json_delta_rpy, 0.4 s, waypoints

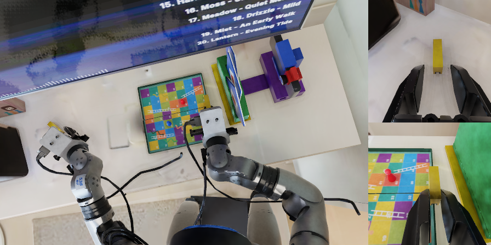R 338 31 33, 85 19 -49, 22 -98 0, 12. L 275 422 20, 52 69 -50, 79 -61 -1, 32. Camera 156 -6 850, 18 12 -98, 3 -99 -12

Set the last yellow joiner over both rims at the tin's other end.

{"right": {"position": {"x": 0.8, "y": -0.4, "z": -0.3}, "rotation": {"roll": -0.8, "pitch": 0.3, "yaw": 0.4}, "grip": 0.00}, "left": {"position": {"x": 7.7, "y": 10.2, "z": -4.0}, "rotation": {"roll": 0.0, "pitch": -0.5, "yaw": 0.2}}}
